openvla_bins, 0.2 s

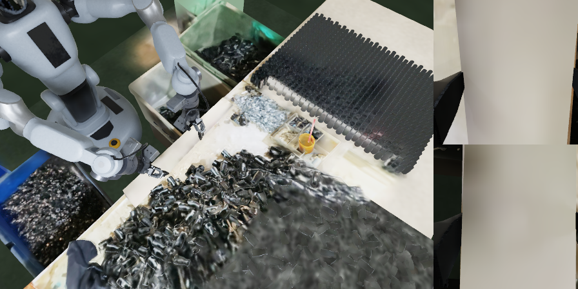R -226 96 1157, 41 15 90, 75 51 -42, 78. L -97 -42 1221, 4 63 78, -75 -50 44, 78. Camera 1095, 0 -45 -89

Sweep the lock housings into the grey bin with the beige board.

129 131 131 129 128 128 97 129 131 131 129 127 129 95
